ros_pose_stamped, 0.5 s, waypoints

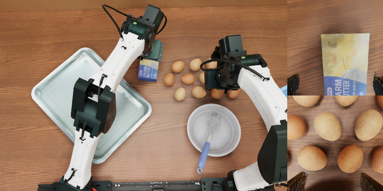R 349 -220 100, 21 3 -98, -2 -100 -3, 56. L 478 23 97, 28 -6 -96, -20 -98 0, 83. Camera 27 33 898, 34 0 -94, -3 -100 -1
right_pose: {position: {x: 0.3485, y: -0.2196, z: 0.1000}, orientation: {x: -0.994, y: 0.013, z: -0.106, w: 0.015}}
right_gripper: {position: 0.0560}
left_pose: {position: {x: 0.4778, y: 0.0226, z: 0.0968}, orientation: {x: 0.984, y: -0.098, z: 0.145, w: 0.015}}
left_gripper: {position: 0.0829}

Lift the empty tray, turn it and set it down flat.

right_pose: {position: {x: 0.3184, y: -0.1694, z: 0.1114}, orientation: {x: -0.990, y: 0.113, z: -0.085, w: 0.026}}
right_gripper: {position: 0.0507}
left_pose: {position: {x: 0.4581, y: 0.1070, z: 0.1262}, orientation: {x: 0.978, y: -0.170, z: 0.117, w: 0.022}}
left_gripper: {position: 0.0704}
